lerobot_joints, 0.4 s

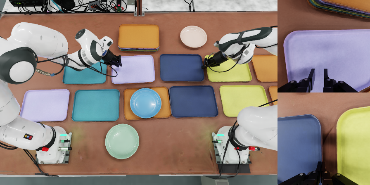R joints -35 22 37 -140 30 154 -27, 473 -432 33, 0 44 -90, -2 -90 -44, 4. L joints -20 25 -16 -126 -46 159 8, 478 150 56, 2 -46 -89, 1 -89 46, 21. Camera -102 10 1043, 36 1 -93, 0 -100 -1
{"right_j1.pos": -35.3, "right_j2.pos": 21.9, "right_j3.pos": 36.7, "right_j4.pos": -139.7, "right_j5.pos": 30.0, "right_j6.pos": 153.6, "right_j7.pos": -26.7, "right_grip.pos": 5, "left_j1.pos": -19.6, "left_j2.pos": 24.9, "left_j3.pos": -16.4, "left_j4.pos": -125.8, "left_j5.pos": -46.1, "left_j6.pos": 159.3, "left_j7.pos": 7.8, "left_grip.pos": 24}

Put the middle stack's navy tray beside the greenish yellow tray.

{"right_j1.pos": -34.4, "right_j2.pos": 23.9, "right_j3.pos": 35.8, "right_j4.pos": -138.1, "right_j5.pos": 28.5, "right_j6.pos": 153.4, "right_j7.pos": -27.6, "right_grip.pos": 19, "left_j1.pos": -14.8, "left_j2.pos": 18.3, "left_j3.pos": -16.3, "left_j4.pos": -134.8, "left_j5.pos": -49.7, "left_j6.pos": 158.6, "left_j7.pos": 12.9, "left_grip.pos": 25}
